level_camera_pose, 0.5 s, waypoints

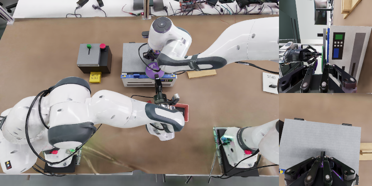R 65 759 478, -3 98 20, 99 1 12, 2. L 81 770 357, -12 1 99, 1 100 -1, 26. Camera 938, -2 95 32, 100 2 0
R516690369497598520599501512002 L520692339488501599501600499026

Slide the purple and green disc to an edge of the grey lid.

R516690370498598520599500512002 L520693340488500599500600500000
